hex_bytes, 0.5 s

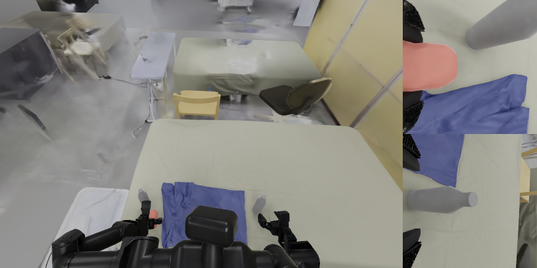R 417 1170 462, -11 54 83, 99 0 14, 82. L -282 1271 448, 0 88 47, 100 -1 2, 66. Camera 1339, 2 73 68, 100 -2 0

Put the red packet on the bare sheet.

8008008008008008000006956097C37F98007F5523
